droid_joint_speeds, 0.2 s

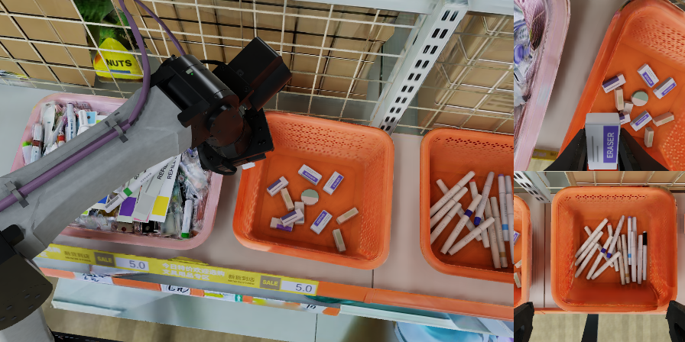R joints -13 74 90 -79 -7 -12, 272 -353 298, 46 1 -89, 1 -100 -1, 90. L joints -39 111 102 -67 0 -61, 333 43 167, 20 -15 -97, 35 -91 21, 19. Camera 53 -14 803, 37 5 -93, 13 -99 0

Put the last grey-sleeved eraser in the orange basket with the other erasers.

[0.00, 0.00, 0.00, 0.00, 0.00, 0.00, 0.00, -0.17, 0.28, 0.37, 0.04, -0.04, 0.27, 0.85]
